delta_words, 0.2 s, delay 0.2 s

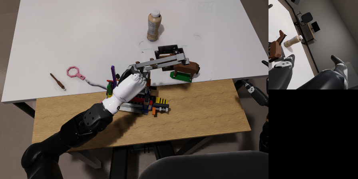R 380 556 339, -59 1 81, 36 -89 27, 73, tips -1 73 174, -2 158 178, -14 100 120, -32 100 120, -50 102 118. L 5 557 367, 7 9 99, 91 -42 -3, 7, tips -1 107 160, -4 135 172, 7 102 116, 26 106 115, 44 111 111. Camera 872, 0 90 45, 100 0 0

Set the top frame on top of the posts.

R right 0 open 4t500500500i500499500r500500500 L right 18 down 13 near 47 tipaway 4 cw 8 tipleft 8 close 7t500500500
